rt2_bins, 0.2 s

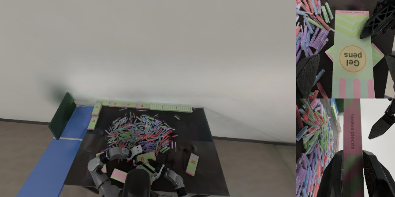R 236 -40 164, 47 88 -6, 9 2 100, 21. L 246 14 213, 18 -67 -72, -94 -32 6, 81. Camera -57 -27 1113, 69 3 -73, 8 -100 3

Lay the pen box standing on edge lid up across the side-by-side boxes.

0 129 130 128 126 124 131 246 129 129 129 128 127 129 0
